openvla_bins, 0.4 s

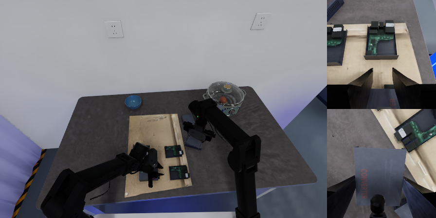R 180 157 844, -3 71 70, -86 -37 35, 74. L -11 315 780, 70 44 56, 7 74 -67, 31. Camera 837, -1 -67 -74

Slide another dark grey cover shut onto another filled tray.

113 149 95 135 164 174 93 128 128 128 128 128 128 84
